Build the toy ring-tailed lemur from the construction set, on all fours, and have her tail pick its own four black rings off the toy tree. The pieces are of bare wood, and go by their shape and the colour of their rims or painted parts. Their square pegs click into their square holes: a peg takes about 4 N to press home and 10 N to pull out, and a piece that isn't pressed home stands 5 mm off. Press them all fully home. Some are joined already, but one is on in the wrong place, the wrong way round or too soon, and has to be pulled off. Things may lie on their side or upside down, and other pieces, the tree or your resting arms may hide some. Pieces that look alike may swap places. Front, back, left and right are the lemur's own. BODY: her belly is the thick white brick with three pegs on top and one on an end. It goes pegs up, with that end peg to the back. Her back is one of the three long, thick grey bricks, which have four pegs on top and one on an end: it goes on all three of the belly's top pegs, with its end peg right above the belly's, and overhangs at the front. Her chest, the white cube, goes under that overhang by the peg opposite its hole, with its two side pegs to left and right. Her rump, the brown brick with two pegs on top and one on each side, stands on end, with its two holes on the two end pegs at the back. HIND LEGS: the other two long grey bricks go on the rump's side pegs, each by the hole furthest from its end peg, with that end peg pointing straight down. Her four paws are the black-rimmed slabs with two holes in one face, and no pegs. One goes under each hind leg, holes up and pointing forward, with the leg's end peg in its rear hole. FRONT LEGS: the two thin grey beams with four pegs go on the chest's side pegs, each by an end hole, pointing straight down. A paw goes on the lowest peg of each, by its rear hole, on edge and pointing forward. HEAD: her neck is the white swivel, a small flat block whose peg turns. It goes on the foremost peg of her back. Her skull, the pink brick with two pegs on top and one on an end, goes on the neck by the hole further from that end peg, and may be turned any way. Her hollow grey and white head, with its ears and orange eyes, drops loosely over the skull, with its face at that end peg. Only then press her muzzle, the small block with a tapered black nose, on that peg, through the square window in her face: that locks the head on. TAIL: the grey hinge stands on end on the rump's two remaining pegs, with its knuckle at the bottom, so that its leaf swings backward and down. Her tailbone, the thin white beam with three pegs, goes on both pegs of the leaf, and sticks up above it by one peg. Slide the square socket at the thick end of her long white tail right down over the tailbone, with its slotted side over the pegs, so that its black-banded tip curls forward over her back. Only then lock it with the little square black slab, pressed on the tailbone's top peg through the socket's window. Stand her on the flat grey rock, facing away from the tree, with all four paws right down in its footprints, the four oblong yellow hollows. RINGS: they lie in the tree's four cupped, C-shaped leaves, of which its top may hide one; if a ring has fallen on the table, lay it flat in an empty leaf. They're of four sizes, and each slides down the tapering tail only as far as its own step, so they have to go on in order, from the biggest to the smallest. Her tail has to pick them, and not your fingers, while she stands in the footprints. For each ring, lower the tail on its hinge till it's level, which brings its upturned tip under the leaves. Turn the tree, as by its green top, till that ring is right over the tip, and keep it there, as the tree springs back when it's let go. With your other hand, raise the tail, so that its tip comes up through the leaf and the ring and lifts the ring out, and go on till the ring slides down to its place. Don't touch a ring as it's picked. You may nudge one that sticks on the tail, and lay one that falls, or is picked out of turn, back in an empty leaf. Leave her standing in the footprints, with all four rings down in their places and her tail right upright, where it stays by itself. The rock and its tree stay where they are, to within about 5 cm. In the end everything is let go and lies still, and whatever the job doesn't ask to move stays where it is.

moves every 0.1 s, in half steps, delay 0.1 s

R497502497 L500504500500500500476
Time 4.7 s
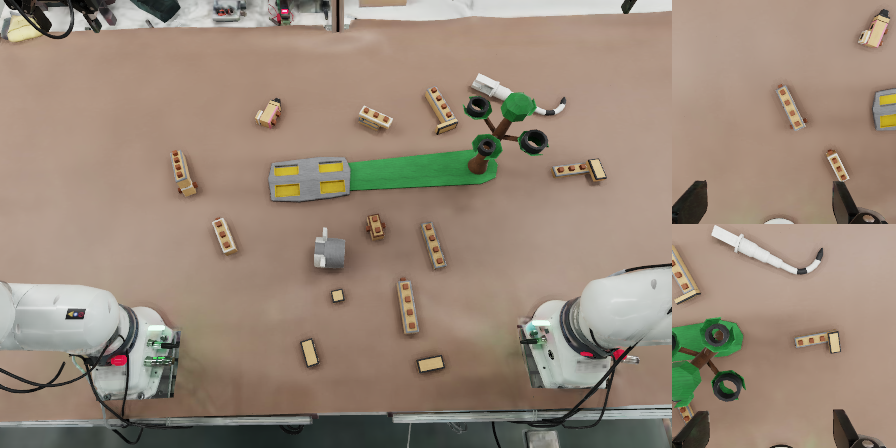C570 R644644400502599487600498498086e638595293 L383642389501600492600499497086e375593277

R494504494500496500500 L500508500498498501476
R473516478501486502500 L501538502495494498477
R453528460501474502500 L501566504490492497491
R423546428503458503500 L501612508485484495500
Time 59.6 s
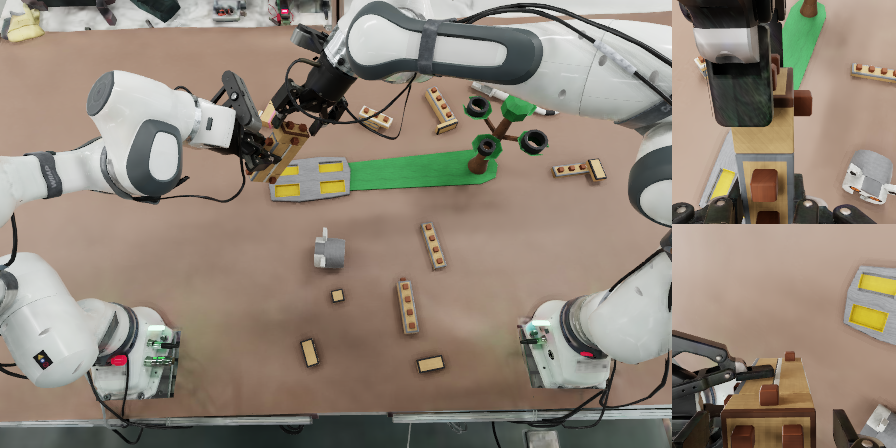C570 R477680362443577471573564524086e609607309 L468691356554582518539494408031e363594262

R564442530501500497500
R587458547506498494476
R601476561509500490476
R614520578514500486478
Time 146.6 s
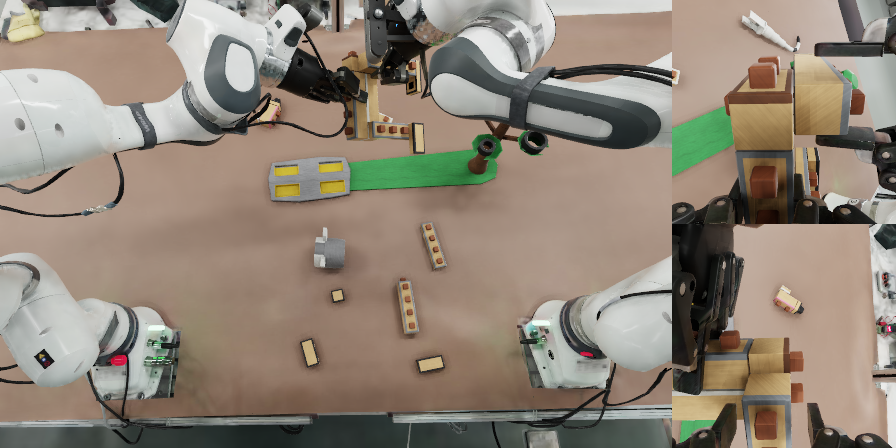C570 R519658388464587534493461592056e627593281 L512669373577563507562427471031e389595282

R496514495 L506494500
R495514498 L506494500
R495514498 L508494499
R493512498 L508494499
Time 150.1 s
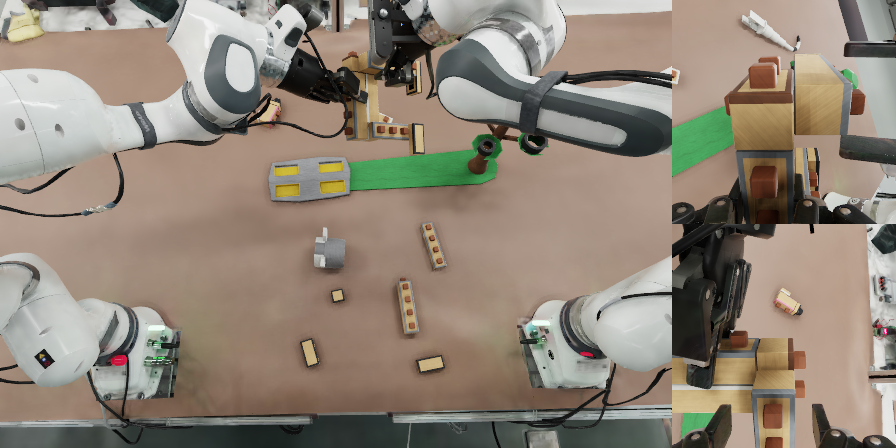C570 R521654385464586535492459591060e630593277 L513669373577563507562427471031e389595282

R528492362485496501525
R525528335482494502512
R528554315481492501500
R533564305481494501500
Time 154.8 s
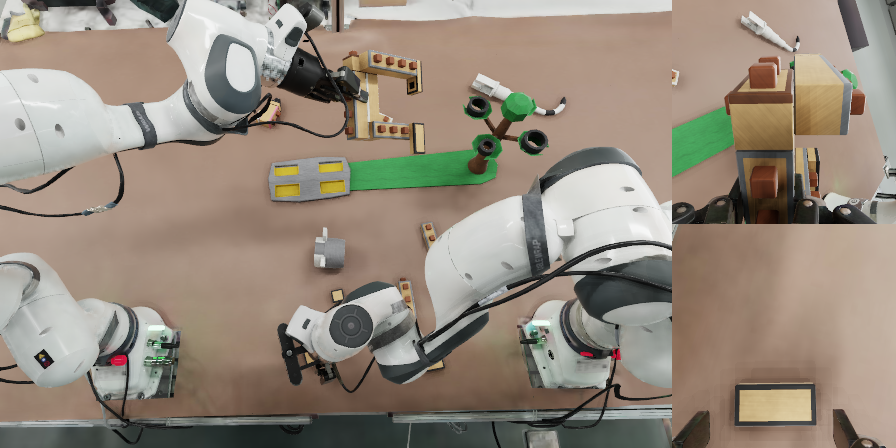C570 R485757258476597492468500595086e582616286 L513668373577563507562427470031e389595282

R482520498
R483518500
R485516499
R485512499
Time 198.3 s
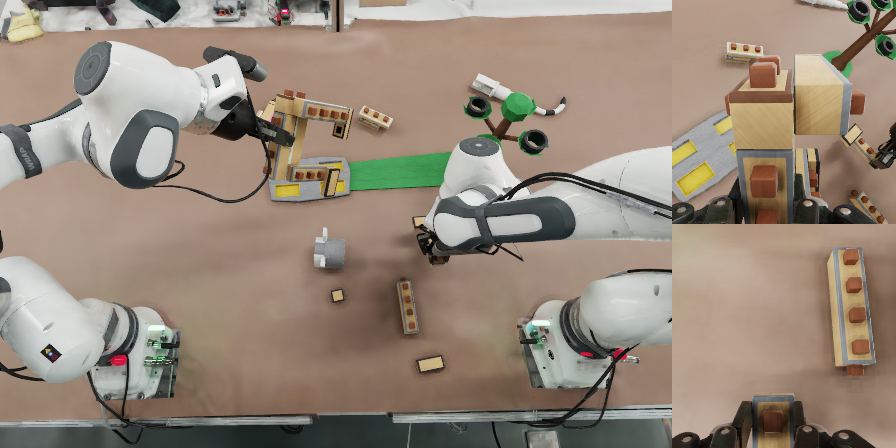C570 R563742313497594467400495494031e621594273 L477671351554582521574466442031e362595253

R463338522482572519490e548510374 L558492409553576517490
R455340516471578521490 L559492410553578517490
R449342512463578522490 L559492410553578517490
R447344511458578520490 L561492412553576517490
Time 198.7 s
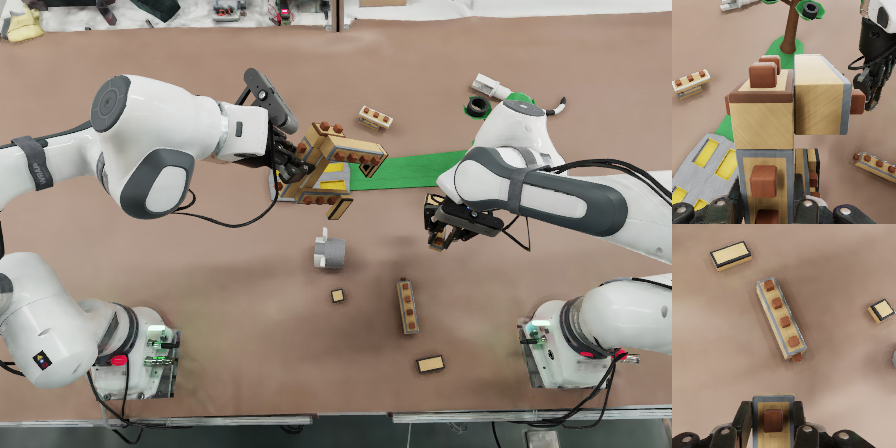C570 R557720316476590463406488532031e627595255 L488669336556581519545490411031e359595254

R447344511451576518490 L564494413554576514490
R448342510449574517490 L567494414554576514490
R452342513444570516490 L570498417554576514490
R453340517440566516490 L574500418554576514490
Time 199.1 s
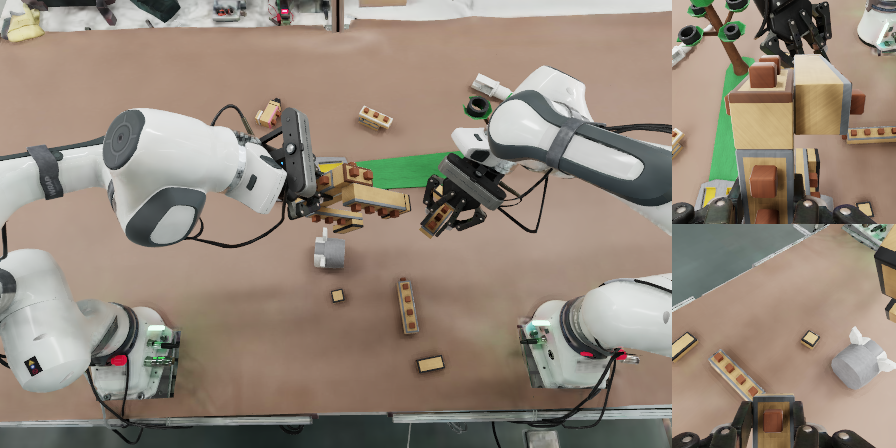C570 R548699318452576456428494569031e630595250 L498666322558579518507518402031e357595256

R455340516435562515490 L582502421556576514490
R456340518433558514490 L586500422555576512490
R454354513435552513490 L592498424553574512490
R452368509438546512490 L593496428553574511490
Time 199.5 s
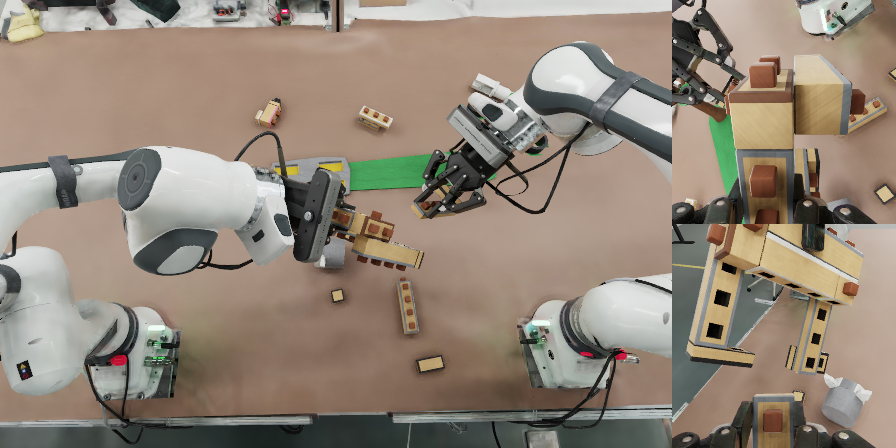C570 R540678320433556452453518587031e632595250 L507665307561578516468543416031e358595260

R450410493452534509490e509504484 L583498442546562509490
R448444481464524507490e508504482 L573500454539552507490
R453474470479514506490 L553502476527534505490
R458498466489508504490 L539504490518522504490
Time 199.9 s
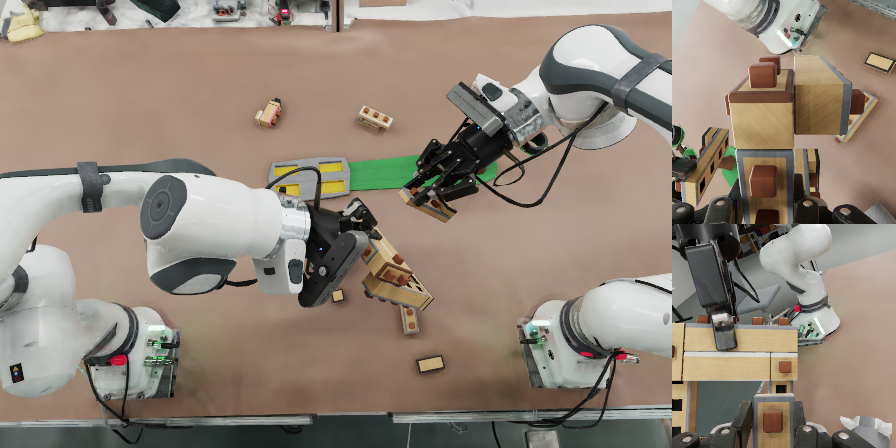C570 R533666319423541452467539586031e632595250 L516664296563577514443557441031e363594263

R470508477497506503490 L529504502511512502490
R481506488 L522504507507506502490
R490498497 L519504506505504502490
R495492504501506504490 L519504506
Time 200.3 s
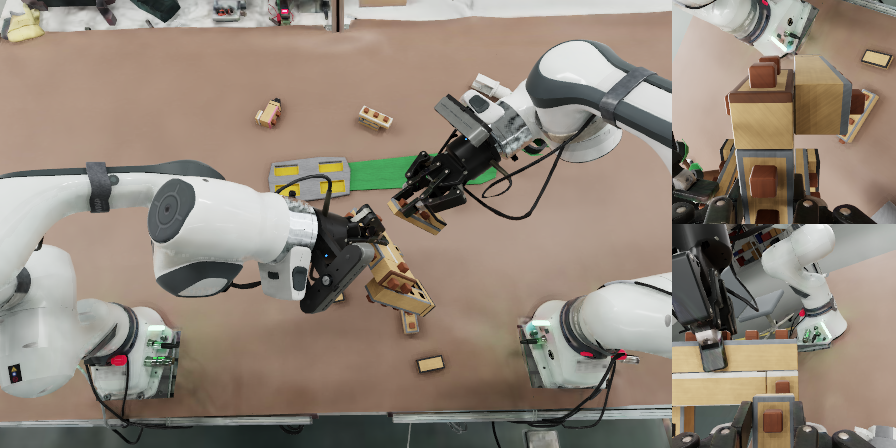C570 R528668315422539451468542585031e633595249 L518664295563576513440559447031e364593264

R496490506501506504490 L520506503
R495490504501504504490 L518506504
R497490503 L518506504
R497490503 L518506504
R497490503 L518506504
R497490503 L518506504
R497490503 L518506504
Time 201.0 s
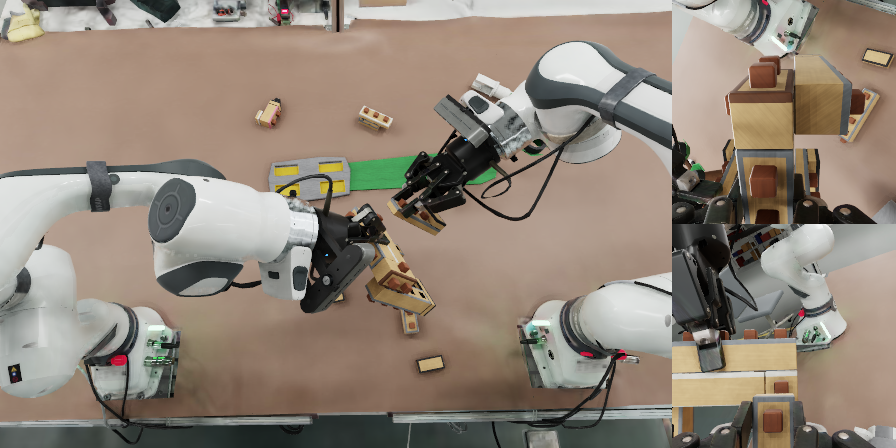C570 R528668315422539451468543585031e633595249 L518664295563576514439560448031e365593265

R497490503 L513506502
R499494503 L509504501
R501496502
hold
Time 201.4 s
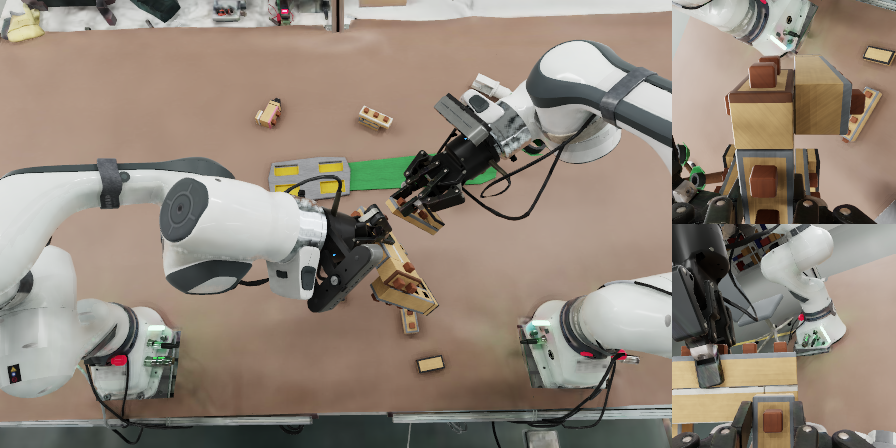C570 R527667315421538452468543585031e633595249 L520665296563577514438560449031e367593265

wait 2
R500502500
R496506499505502502490
R494510500
R493512498506502504490
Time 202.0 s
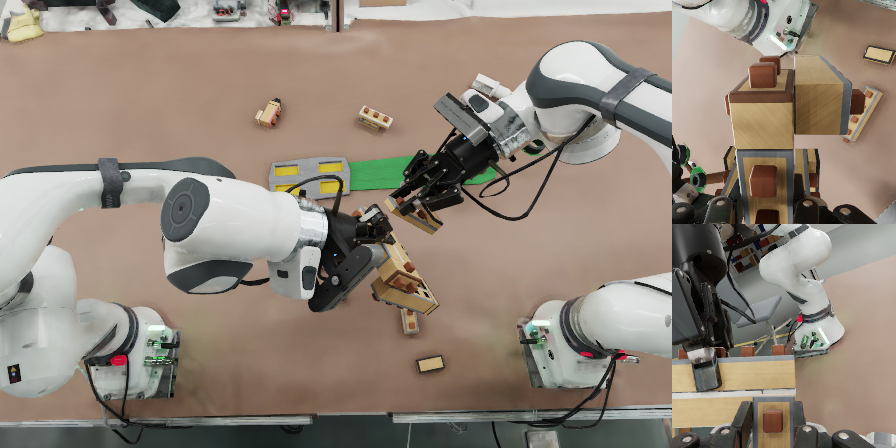C570 R527667315420538453469542585031e633596249 L521665296563577514438560449031e368593265

R497510499
R501508497
R504504499
hold
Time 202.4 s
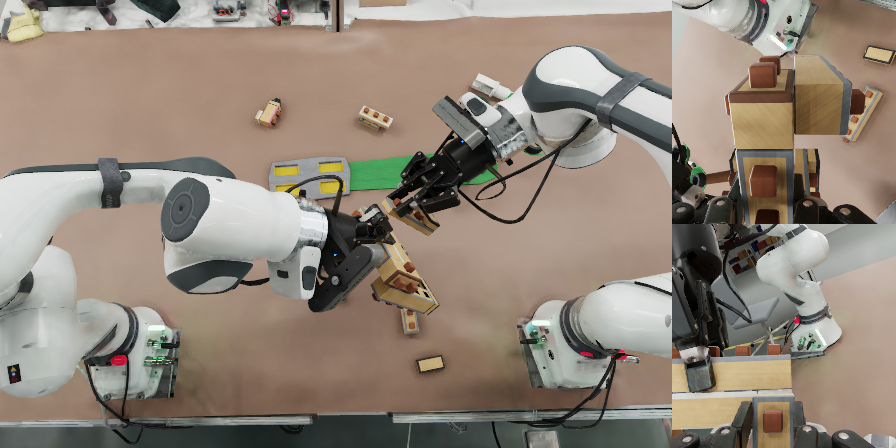C570 R526668315420537454470541586031e633596249 L521665296563577514438560449031e368593266

hold
hold
R497500497501502508490
R494500496498506511490
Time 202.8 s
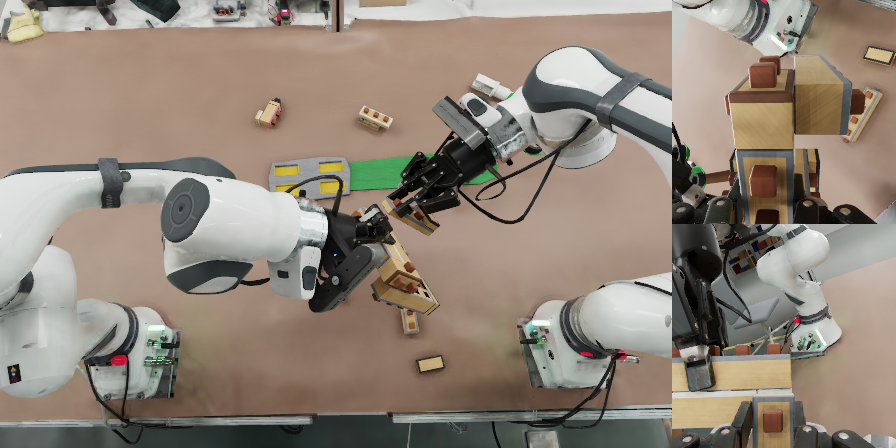C570 R526668315419537454469541586031e633596249 L521665296563577514438560449031e368593266

R496502495497504510490
R498504494498502505490
R498502494
R498498494
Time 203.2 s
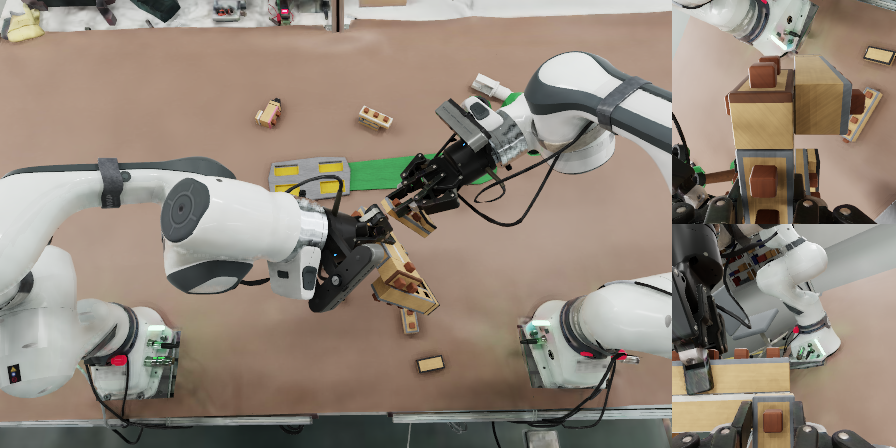C570 R525668315417533455470541586031e633596249 L521665296563577514438560449031e368593266

R498498494
R498498494
R498498494
R498498494
R497500492
R497502492501500502490
R499502496
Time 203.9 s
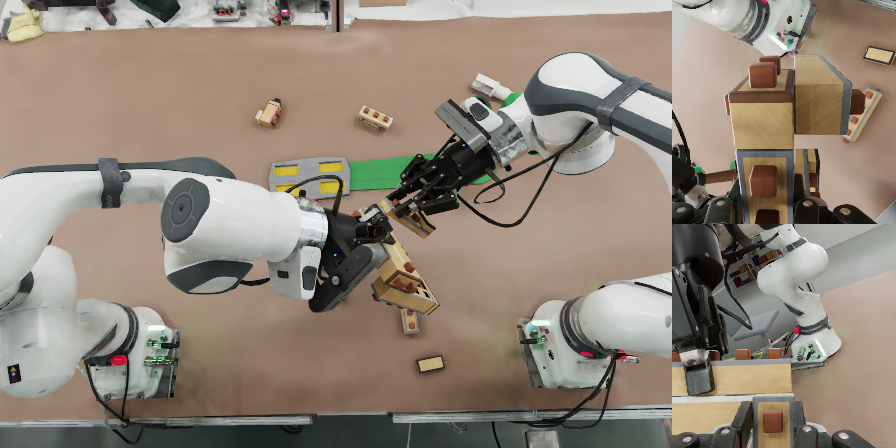C570 R525668315417532455469541586031e633596248 L521665296563577514438560449031e368593265

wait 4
R499502498
hold
R497502497
R497502497
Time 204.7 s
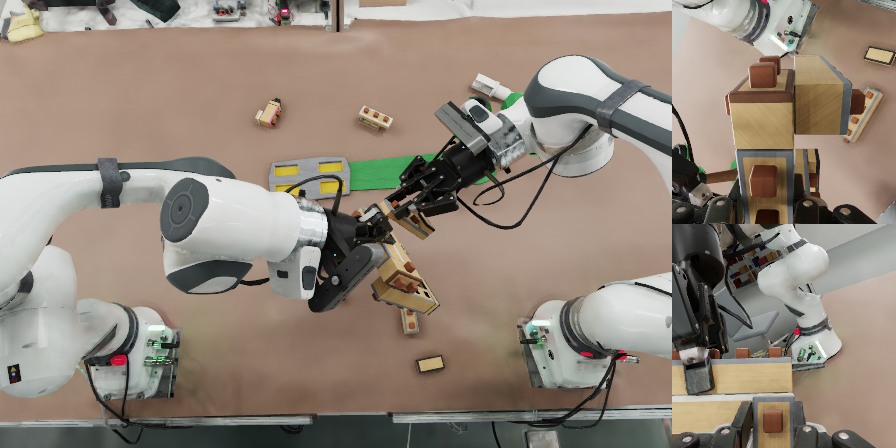C570 R525668314416532455469540586031e633596248 L521664296563577514438560449031e367593265

R497504497
R497504497
R497504497
R495504498
R495504498
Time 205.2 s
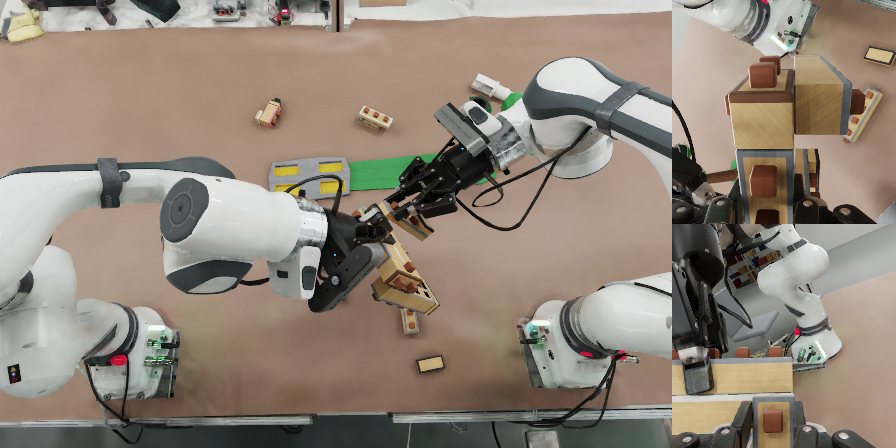C570 R524669314416532456470540586031e633596248 L521664296563577514438560449031e367593265

R497504497
R497502499
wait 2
R492510490 L506490506501500497490
R487516481497498499490 L513480512504502494490
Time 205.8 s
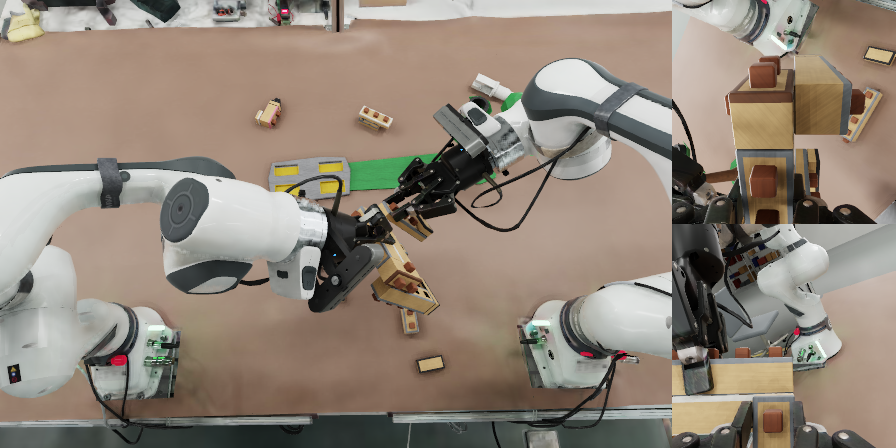C570 R524669314416532456470540586031e633596248 L521665296563577514438560449031e367593265

R485520476499496498490 L519470518505502492490
R485522471499494496490 L527458522509504488490
R486524467499492496490 L534448528512504485490
R485524465499490496490 L539442531513504483490
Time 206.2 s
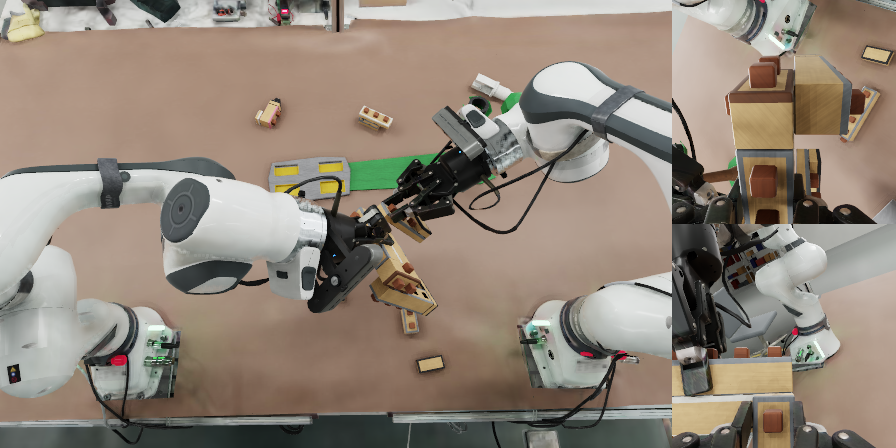C570 R524670314416532456470540587031e633596248 L520665296562577514438559449031e367593266

R484526461498490494490 L542436534513504483490
R484526463498490494490 L542436534513504483490
R483528459498490494490 L545432537514504480490
R482530457498488494490 L549426540515506477490
R481532454498488494490 L551422541515506477490
R482534451497488492490 L554416544516506475490
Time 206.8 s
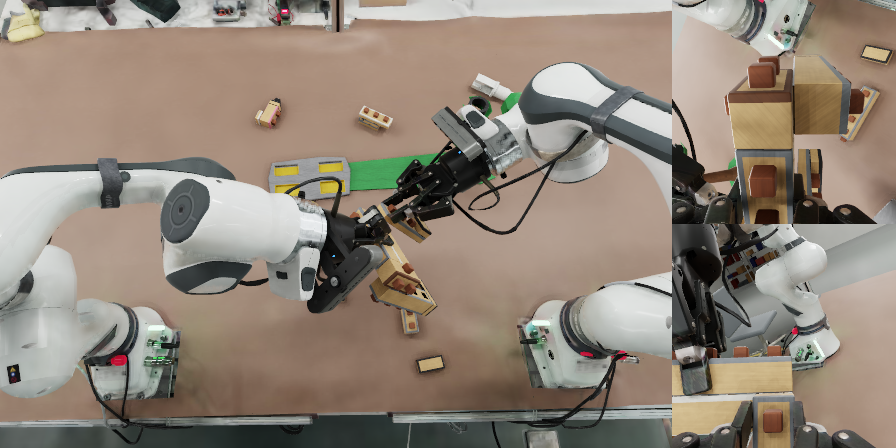C570 R523670313416532456470540587031e633596248 L520666296562577514438559449031e367593266

R482534451497488492490 L554416544517506477490
R483532453497488492490 L554416544517506477490
R483532453496488495490 L554416544517506477490
R483532453496488495490 L555416546517506477490
R483532453496488495490 L555416546517506477490
R483532453496488495490 L555416546517506477490
R483532453496488495490 L555416546517506477490
R483532453496488495490 L555416546517506477490
R483532453496488495490 L555418546517506477490
R483532453496488495490 L555418546517506477490
R483532453496488495490 L555418546519506476490
R483532453496488495490 L554418544519506476490
R486524461496490495490 L545432537514504480490
R486518469497492497490 L537444531511502483490
R489514474497494497490 L530452525508502486490
R490510478497494499490 L525460521507502489490
R490510478497494499490 L525462521507502489490
R492506484 L521466518505500492490
R495502487497496499490 L518472515504500492490
R497500491 L516476513502500495490
R498496494498498501490 L510480511
R501494497 L507486508501498497490
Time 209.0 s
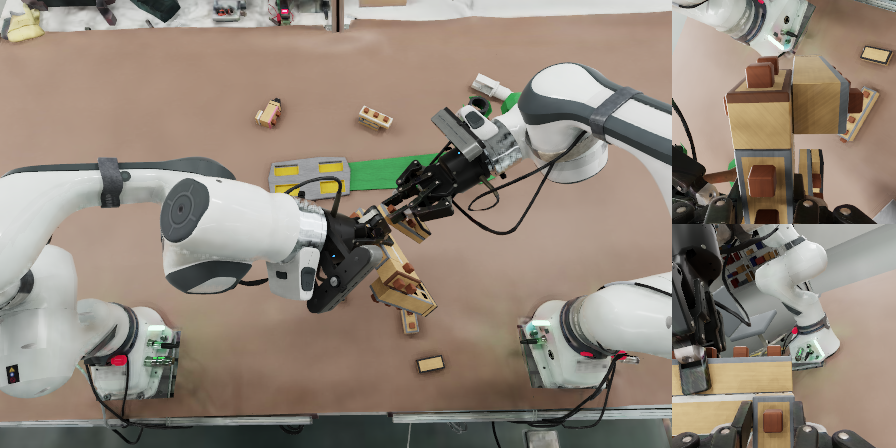C570 R523670313416532456470540587031e633596248 L520666296562577513438559449031e367593266

R503490501 L504490505
R503492501 L504490505499498498490
R503492501 L504492505
R502492499 L504492505
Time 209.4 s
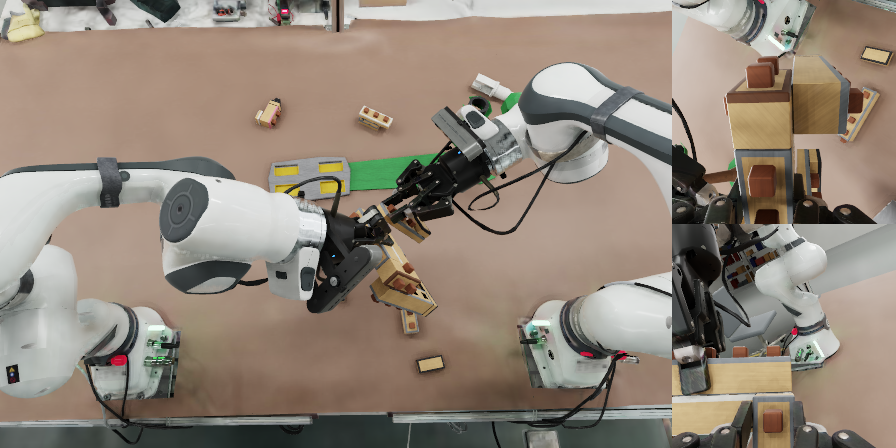C570 R523670313416532457470540587031e633596248 L520665295562577513438559449031e367593266

R502492499 L505494507
R502492499 L505494507
R502492499 L505494507
R502492499 L505494507
R502492499 L506494506
R502492499 L506494504
R502494499 L505494502
L506494500
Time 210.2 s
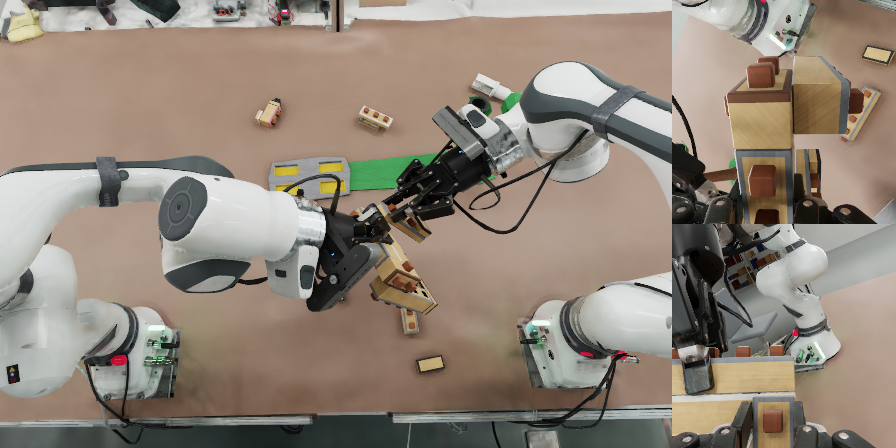C570 R523669314416531456470540587031e633596248 L520665296562577514438559448031e367593266

L506496500
L507496502
L507496502
L507496502
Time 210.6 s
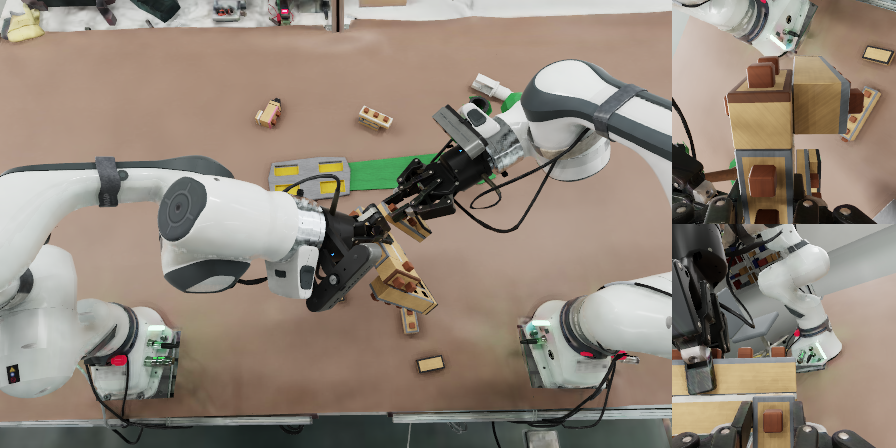C570 R524669313416532456469540587031e633596248 L520665296562577514438559449031e367593266

L507496502
L506496500
L506498500
L506498500
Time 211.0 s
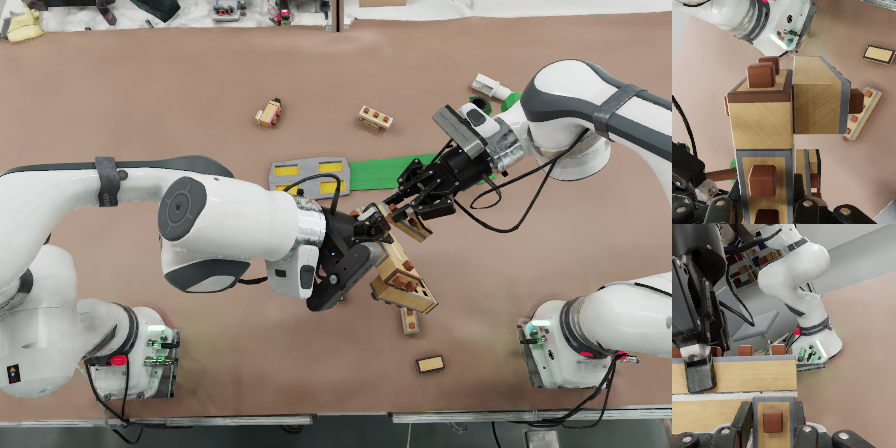C570 R524669313416532456469540586031e633596248 L520664296563577514438560449031e367593266

L506500500
L506500500
L506500500
L506500500
L506500500
L504500501
L504500501
